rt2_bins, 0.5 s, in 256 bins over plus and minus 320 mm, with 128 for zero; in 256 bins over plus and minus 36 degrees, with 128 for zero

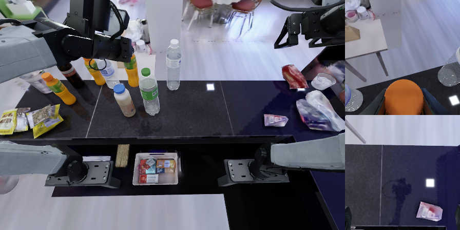R 276 -349 322, 49 1 -87, 3 -100 1, 98. L 355 142 244, 77 -21 -60, -26 -97 0, 31. Camera -88 0 554, 51 -2 -86, -2 -100 2

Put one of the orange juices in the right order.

0 128 128 128 128 128 128 0 116 78 129 130 131 75 255
